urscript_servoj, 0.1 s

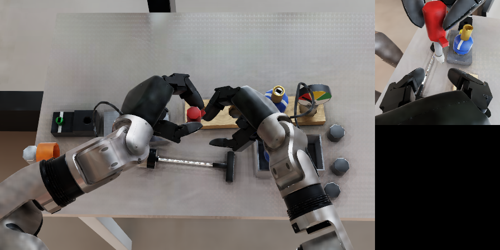R joints -27 -13 17 16 -23 19 22, 326 -18 92, -21 79 -57, 97 25 -1, 38, tips -13 59 130, -14 105 127, -47 42 59. L joints -50 44 -54 -19 -42 48 33, 318 9 170, -2 -77 -64, 99 -9 8, 21, tips 6 70 123, 7 98 130, 45 42 56. Camera 8 -4 865, 39 4 -92, 2 -100 -3
servoj([-0.4754, -0.2261, 0.2899, 0.2815, -0.3988, 0.3395, 0.3864]) # right
rq_move(154) # right
set_thumb([-0.013, 0.059, 0.130]) # right
set_index([-0.014, 0.105, 0.127]) # right
set_middle([-0.047, 0.042, 0.059]) # right
servoj([-0.8678, 0.7725, -0.9347, -0.3240, -0.7365, 0.8429, 0.5700]) # left
rq_move(199) # left
set_thumb([0.006, 0.070, 0.123]) # left
set_index([0.007, 0.098, 0.130]) # left
set_middle([0.045, 0.042, 0.056]) # left

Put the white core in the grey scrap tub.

servoj([-0.4806, -0.2225, 0.2911, 0.2796, -0.3996, 0.3412, 0.3849]) # right
rq_move(141) # right
rq_move(242) # left
